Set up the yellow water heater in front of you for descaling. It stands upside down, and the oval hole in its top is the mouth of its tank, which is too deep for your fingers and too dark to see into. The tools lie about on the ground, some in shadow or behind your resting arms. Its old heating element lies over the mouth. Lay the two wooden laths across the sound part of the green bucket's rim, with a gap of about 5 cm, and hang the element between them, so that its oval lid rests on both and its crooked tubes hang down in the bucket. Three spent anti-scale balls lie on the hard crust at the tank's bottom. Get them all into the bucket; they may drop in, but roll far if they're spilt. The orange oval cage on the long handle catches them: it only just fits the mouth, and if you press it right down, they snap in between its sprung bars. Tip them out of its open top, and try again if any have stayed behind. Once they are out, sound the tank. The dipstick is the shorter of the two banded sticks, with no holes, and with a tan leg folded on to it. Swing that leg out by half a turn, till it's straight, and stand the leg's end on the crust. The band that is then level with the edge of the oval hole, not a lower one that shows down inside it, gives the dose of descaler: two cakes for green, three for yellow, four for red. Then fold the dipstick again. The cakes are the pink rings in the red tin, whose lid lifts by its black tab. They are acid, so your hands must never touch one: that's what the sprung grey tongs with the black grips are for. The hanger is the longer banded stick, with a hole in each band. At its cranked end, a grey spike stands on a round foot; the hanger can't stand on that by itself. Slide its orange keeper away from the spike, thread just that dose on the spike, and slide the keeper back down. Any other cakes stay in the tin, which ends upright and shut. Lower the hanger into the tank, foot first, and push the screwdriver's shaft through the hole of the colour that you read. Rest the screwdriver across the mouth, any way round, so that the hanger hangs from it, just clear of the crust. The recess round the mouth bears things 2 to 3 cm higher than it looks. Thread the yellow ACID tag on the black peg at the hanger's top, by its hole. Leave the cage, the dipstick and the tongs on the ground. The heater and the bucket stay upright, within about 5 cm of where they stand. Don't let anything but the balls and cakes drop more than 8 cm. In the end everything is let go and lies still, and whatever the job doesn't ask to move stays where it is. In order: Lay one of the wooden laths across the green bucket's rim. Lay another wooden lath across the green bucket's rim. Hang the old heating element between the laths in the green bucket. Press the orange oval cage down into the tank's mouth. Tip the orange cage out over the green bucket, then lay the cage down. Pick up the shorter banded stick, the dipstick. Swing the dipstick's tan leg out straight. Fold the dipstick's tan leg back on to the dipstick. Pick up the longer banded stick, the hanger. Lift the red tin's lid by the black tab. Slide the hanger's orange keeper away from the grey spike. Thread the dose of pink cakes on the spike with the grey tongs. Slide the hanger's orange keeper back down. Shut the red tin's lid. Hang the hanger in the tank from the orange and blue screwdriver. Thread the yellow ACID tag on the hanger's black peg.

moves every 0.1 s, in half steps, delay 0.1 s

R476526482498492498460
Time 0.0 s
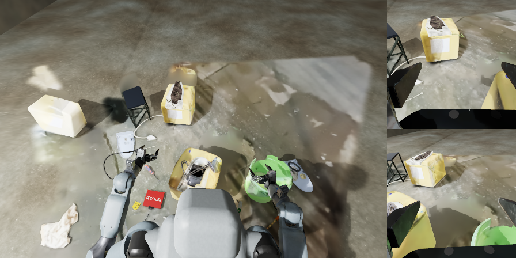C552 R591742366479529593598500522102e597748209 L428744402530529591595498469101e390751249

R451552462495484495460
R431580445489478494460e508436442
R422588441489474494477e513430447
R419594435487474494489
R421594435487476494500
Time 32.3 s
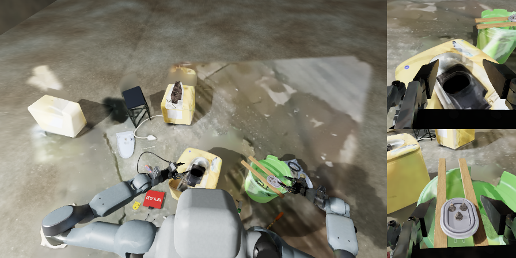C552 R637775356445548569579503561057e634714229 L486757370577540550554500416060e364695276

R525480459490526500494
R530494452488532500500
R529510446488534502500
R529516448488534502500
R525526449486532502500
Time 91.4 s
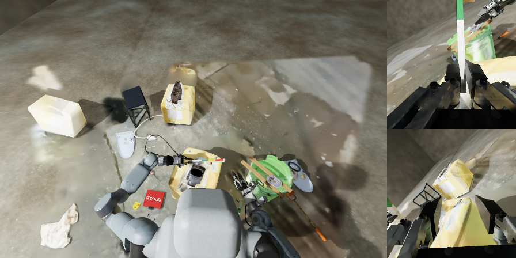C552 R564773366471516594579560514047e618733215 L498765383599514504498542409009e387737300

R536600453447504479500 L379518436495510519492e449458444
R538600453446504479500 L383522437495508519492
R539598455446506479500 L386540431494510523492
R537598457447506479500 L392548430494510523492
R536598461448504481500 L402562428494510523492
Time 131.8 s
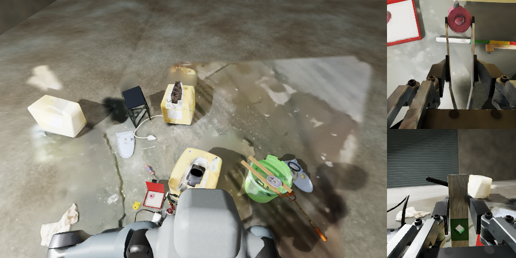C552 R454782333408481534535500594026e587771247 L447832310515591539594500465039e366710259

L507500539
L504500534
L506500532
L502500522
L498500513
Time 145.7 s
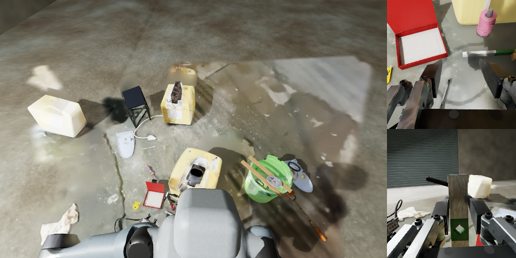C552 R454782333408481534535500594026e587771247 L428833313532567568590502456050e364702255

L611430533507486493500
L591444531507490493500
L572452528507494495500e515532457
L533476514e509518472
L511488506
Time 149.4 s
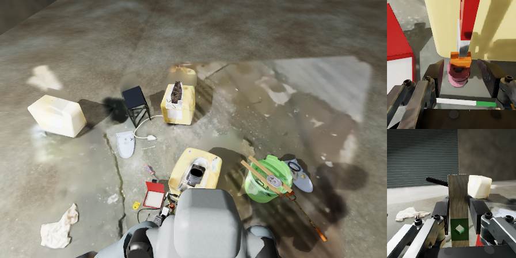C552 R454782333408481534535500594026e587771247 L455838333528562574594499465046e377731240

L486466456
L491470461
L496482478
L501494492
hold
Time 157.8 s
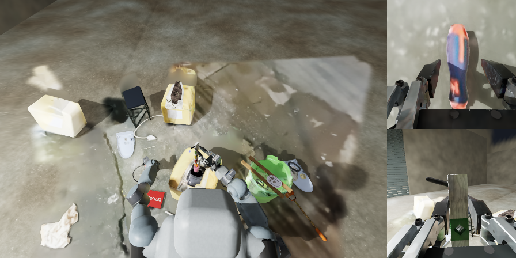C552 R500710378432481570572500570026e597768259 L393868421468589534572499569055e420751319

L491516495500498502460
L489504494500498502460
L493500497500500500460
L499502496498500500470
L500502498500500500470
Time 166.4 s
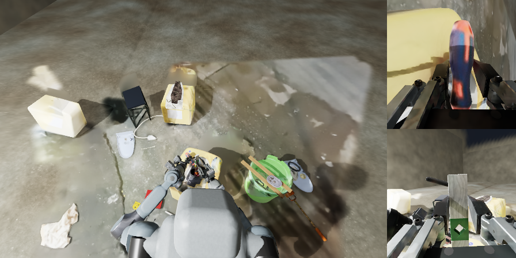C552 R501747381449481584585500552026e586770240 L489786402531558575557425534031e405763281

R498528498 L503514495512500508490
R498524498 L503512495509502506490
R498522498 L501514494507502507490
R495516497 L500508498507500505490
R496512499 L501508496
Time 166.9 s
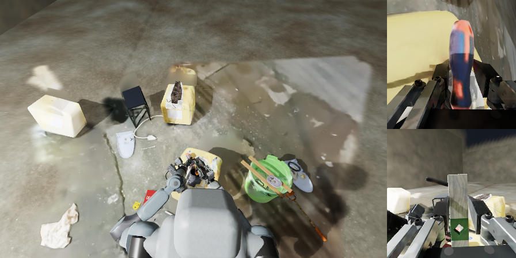C552 R501752381449481584586500552026e586770239 L490788402528552580562426526031e405763279

R498506498500498500519 L500504498
R498502498500498500519
R498502498500500500515
R500504500500500498505
hold
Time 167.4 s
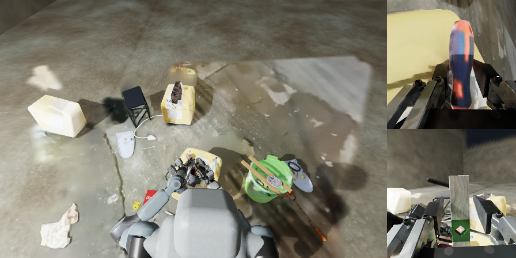C552 R501753381449481584585500552042e587769238 L490788402528552581562426526031e404763278

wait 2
R517502471 L502500500500500500514
R536502441 L502500500500500500511
R543498431500500500527 L500500500500500502509
R539492436500500502527
R524492463498500502518
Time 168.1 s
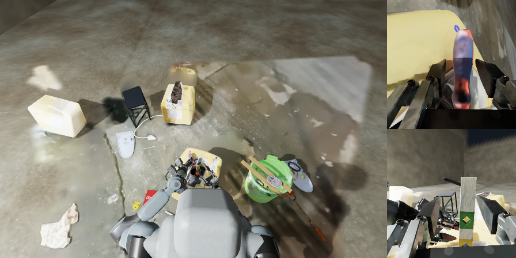C552 R507753370448481583585500553058e593764230 L490789402528552581563426526040e404763278

R508498488498500500505
R502496500 L491482473
L481466449
L466444443500506498529
L457430451498512498529
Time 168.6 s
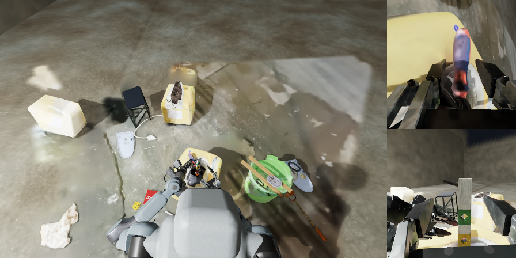C552 R509753367448481584585501553069e595761226 L487784395528552580563427526045e399759274

L429418464498518502520
L411416467499524504505
L385442472505522507500e394368431
L375470469508520509500e408346415
L395510470502512510500
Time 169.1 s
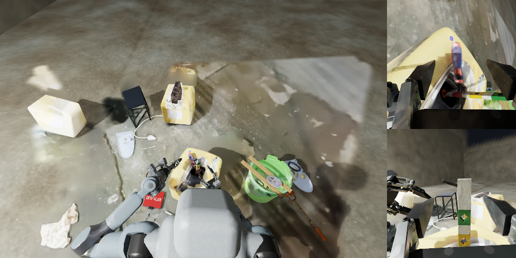C552 R509752367448481584585501553069e595761226 L467766386543552574567427512069e376736263

L417522480502504510500
L433530477499504508500
L431528480501506508500
L410542475504506509500
L387560467504506511500
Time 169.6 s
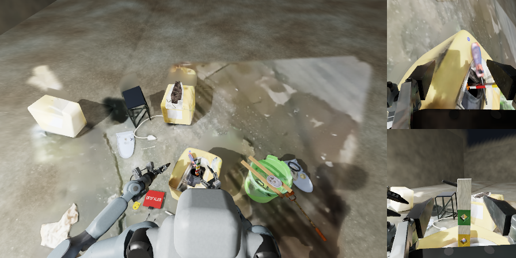C552 R509752367448481584585501553069e595761226 L449770380546553572573432503069e369718247

L377574461504504513500
L379576460504502513500
L387582457503502516500
L389584457501502518500
L394584454501504518500
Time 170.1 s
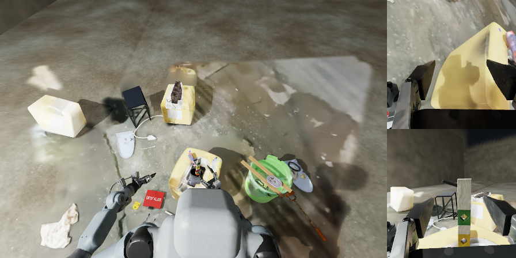C552 R509752367448481584585501553069e595761226 L422787370544554572581442494069e374717231

L394586454500506520500
L398592449496506525500
L401594446497508527500
L411598445493512530500
L413602442488514535500
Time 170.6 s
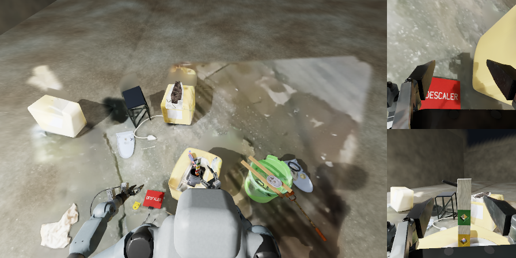C552 R509752367448481584585501553069e595761226 L398808359537562570591461486069e373712230

L427602444483522540500
L435606444479526542500
L452602456475528543500e475486567
L465600462473528541500e479496577
L484582480483520527500
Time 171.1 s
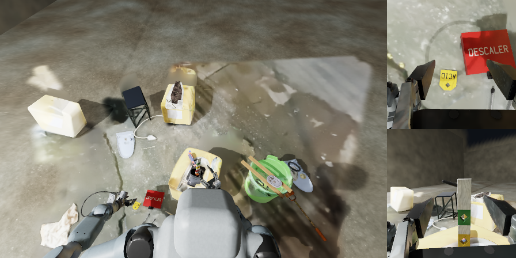C552 R509752367448481584585501553069e595761226 L382834346523584550595492469069e368709242

L492576489489512516500
L495570493493504507500
L496562501
L496536501
L496512501
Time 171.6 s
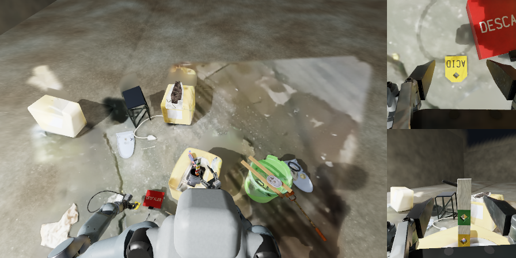C552 R509752367448481584585501553069e595761226 L381851343518589542592500462069e369718249

L494498503
L496500501
L496500499
hold
hold
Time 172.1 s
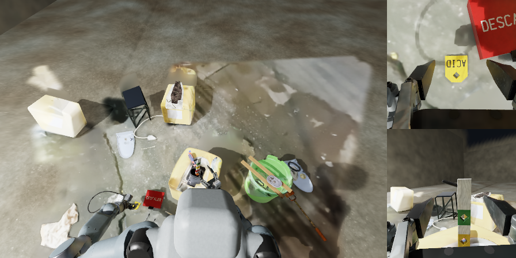C552 R509752367448481584585501553069e595761226 L381852344517589542593500462069e370721250

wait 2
L496534499
L494566501
L498570500
L495556505
L495542507
L499534504
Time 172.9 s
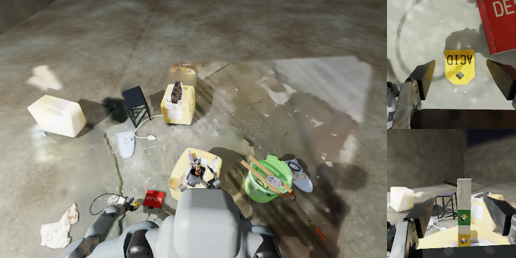C552 R509752367448481584585501553069e595761226 L379866344517589542593500462069e375732251

L500530502
L500530502
L500518502500498500461
L503506504500498500461
L503500504502500500472
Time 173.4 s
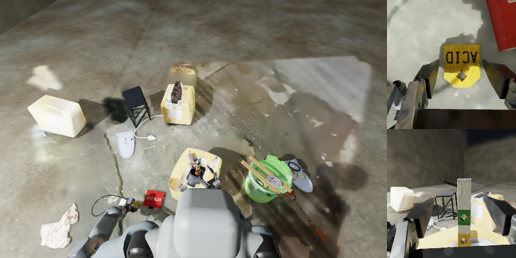C552 R509752367448481584585501553069e595761226 L379872343517589542593500463053e378737252

L503500504502500500484
L502500502500500500484
L502502502500500500484
hold
hold
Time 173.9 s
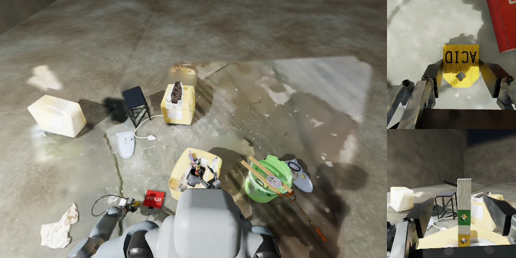C552 R509752367448481584585501553069e595761226 L379872344517589542593500463047e377736252

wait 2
L502464500
L504428501
L521398504505500491490
L543388504509500482490
L559388500510500478490
L567386502512500476490
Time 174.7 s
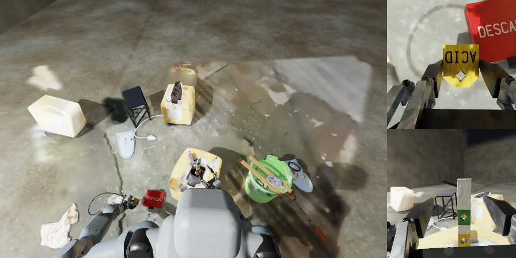C552 R509752367448481584585501553069e595761226 L384851345523585547593494465047e370721247

L573388501514500473490
L577392501512500474490
L579394500512500476490
L585392507514500475490e518490432
L587394507514498473490e524504429
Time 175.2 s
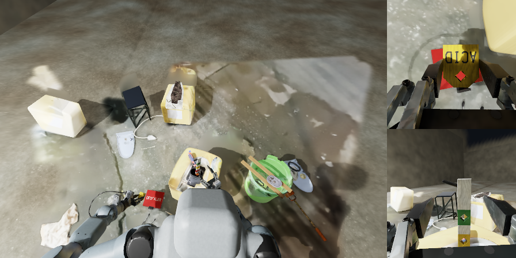C552 R509752367448481584585501553069e595761226 L403822347541571557590476464047e368705240

L587392511514498473490
L589394511514500473490
L591396510514500473490
L593400510514498475490
L595400512514498475490
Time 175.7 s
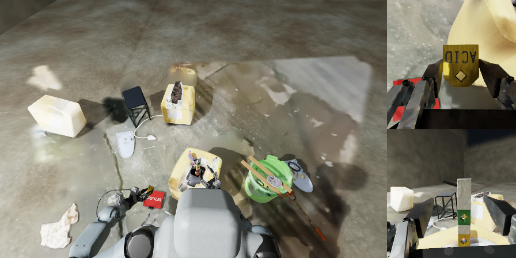C552 R509752367448481584585501553069e595761226 L424796350554553565584460463047e374707225

L597400511514500473490
L598400513514500473490e523530471
L598400515516498475490e524536477
L600400517516498473490
L604402516514500473490
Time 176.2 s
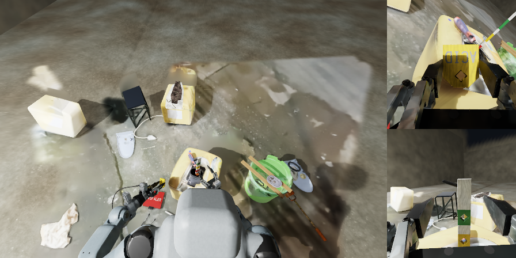C552 R509752367448481584585501553069e595761226 L448772353562531572574446459047e379713219

L604406516514500475490
L611412519516500473490
L614416522516500473490
L612436523512502476490e520590545
L610452523512504476490e535606549
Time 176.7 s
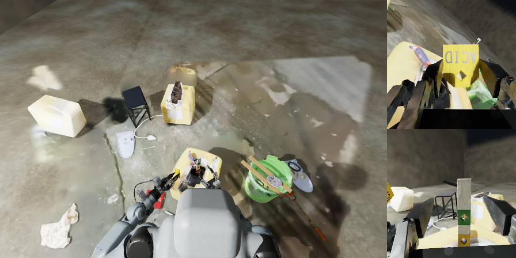C552 R509752367448481584585501553069e595761226 L473751359565507576562437454047e381725224

L583480524507502484490
L561504522503502493490
L548514518
L544518517
L524512510
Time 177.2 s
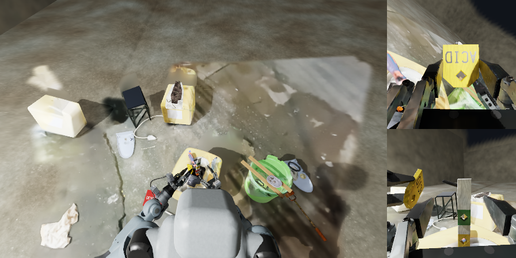C552 R509752367448481584585501553069e595761226 L491749365566498575555433450047e388744233

L509504503
hold
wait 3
L498486521
L495474541
L493464550
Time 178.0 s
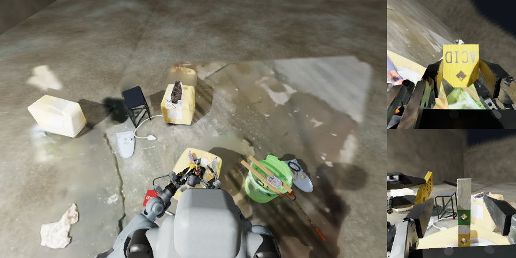C552 R509752367448481584585501553069e595761226 L493748369566498575555433450047e390748238

L494466548
L497474539
L499478531
L501490516
L501496504
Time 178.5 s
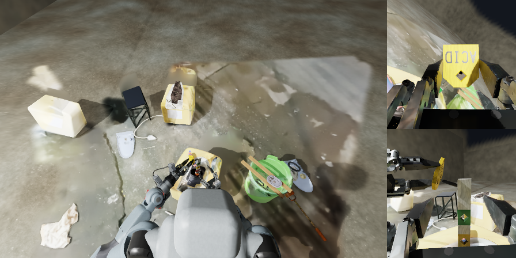C552 R509752367448481584585501553069e595761226 L493742377566498575555434450047e391752246

L507504503
L511506506
L514506508
L512506508
L514506508
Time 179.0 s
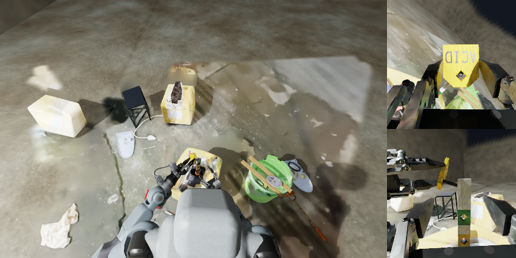C552 R509752367448481584585501553069e595761226 L495743379566498575555433450047e393754248

L514506508
L514506508
L514506510
L509504506
hold
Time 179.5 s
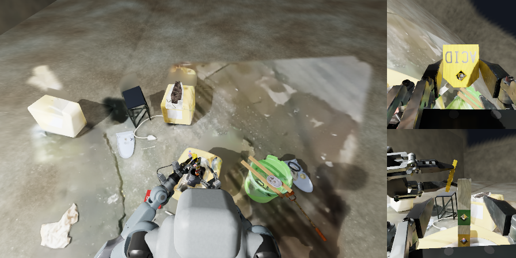C552 R509752367448481584585501553069e595761226 L498744381566498575555433450047e395757251

hold
hold
L500502500500500500540
L500500500500500500540
L500500500500500498540
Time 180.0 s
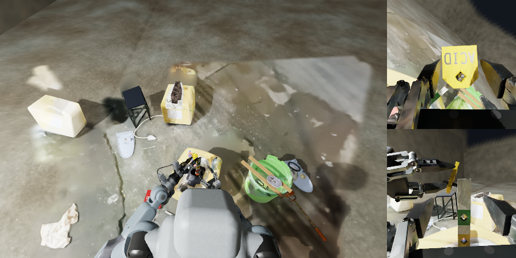C552 R509752367448481584585501553069e595761226 L498744381566498575555433450064e396757251

L500500500500500498528
L500500500500500500515
L500500498500500500506
hold
hold
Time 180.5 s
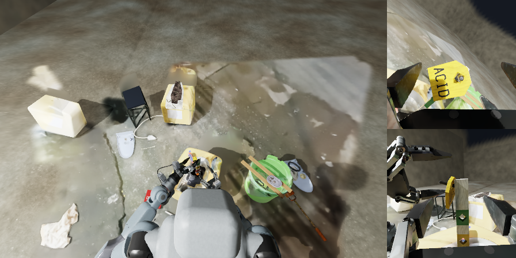C552 R509753367448481584585501553069e595761226 L498744381566498575555433450101e396757251

hold
hold
L487500484
L472502470
L460508456
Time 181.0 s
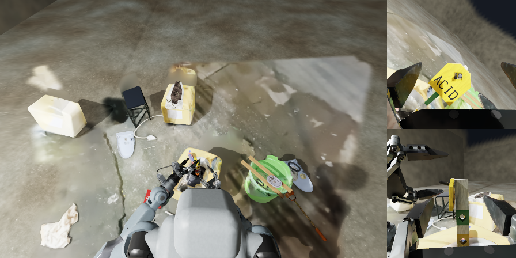C552 R509753367448481584585501553069e595761226 L497744379566497575554433449101e394755248

L452510446
L451514444
L454516445
L472512468
L490506492
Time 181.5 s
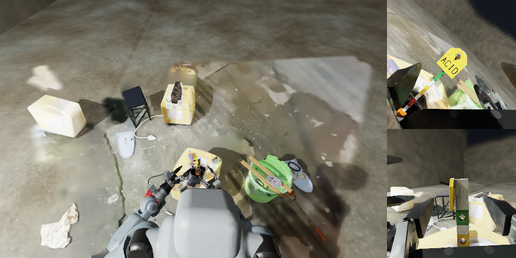C552 R509753367448481584585501553069e595761226 L486746366566497575554433449101e386742234

hold
hold
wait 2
R529508479499498496500
R559516457499496492500
R600524470497492482532
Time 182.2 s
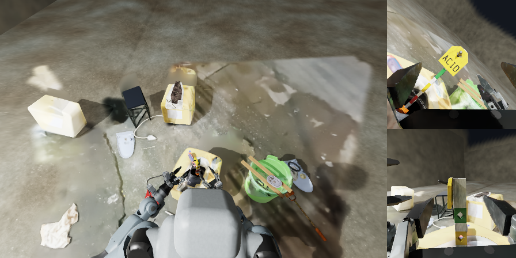C552 R513753364447482583585499553069e600757225 L485747366566498575555433450101e386740233

R627526492495488474532
R643524513498488466522
R642528520498488466507e584404518
R642528532500490465500e563420523
R645528539500492464500
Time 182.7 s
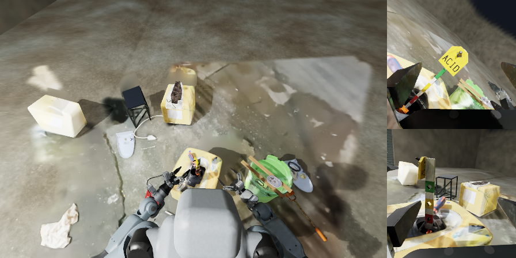C552 R548760365435500576574480564100e626731227 L485747366566498575555433450101e386740233

R645526549500492464500
R642524556500494464500
R641522562502496463500e527472548
R638516567504498463500e521482551
R639512573502500463500
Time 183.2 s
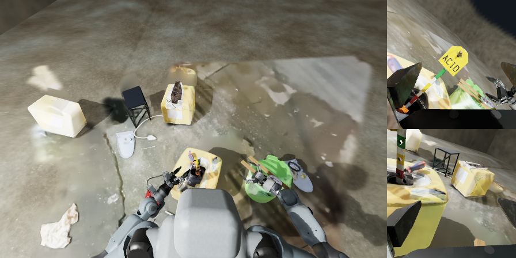C552 R579766376433520571561460568100e636719238 L485747366566498575555433450101e386740233

R637512573499502462500
R637512571499504460500
R636510569497504460500e506506558
R638504567493506461500e500518559
R640496567491508463500
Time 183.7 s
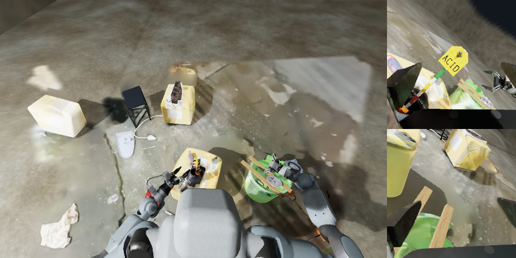C552 R612770393445545571543442570100e639715253 L485747366566498575555433450101e386740233

R639494561485508462500
R640492556481510463500
R610484546485508474500
R581484534489506484500
R569494524487506486500
